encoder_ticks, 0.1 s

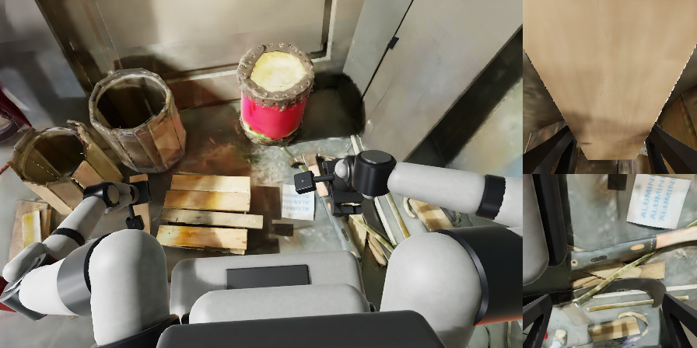R joints -54 73 -75 -142 -6 58 -58, 295 -179 288, -2 1 -100, 100 0 -2, 89. L joints -13 54 -31 -79 -111 -32 -13, 439 387 63, 41 6 -91, -15 99 0, 55. Camera 14 21 990, 45 -3 -89, -7 -100 0
1437,2881,1194,436,1976,2705,1390,89,1898,2658,1699,1152,786,1682,1905,55

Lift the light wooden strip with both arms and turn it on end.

1435,2881,1197,439,1977,2702,1387,89,1897,2658,1695,1154,786,1678,1908,14
